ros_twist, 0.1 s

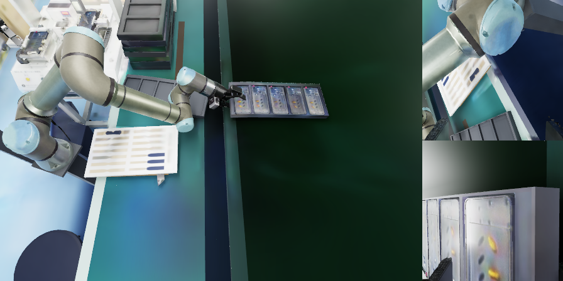R 502 -981 46, 24 -77 -59, -18 57 -80, 88. L 335 -69 293, -29 -71 -65, 24 60 -76, 88. Camera -120 -1033 915, 40 12 -91, 31 -95 1

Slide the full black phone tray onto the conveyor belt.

right_twist: {linear: {x: 0.022, y: -0.059, z: 0.000}, angular: {x: 0.00, y: 0.00, z: 0.00}}
right_gripper: {position: 0.088}
left_twist: {linear: {x: 0.000, y: 0.000, z: 0.000}, angular: {x: 0.00, y: 0.00, z: 0.00}}
left_gripper: {position: 0.088}
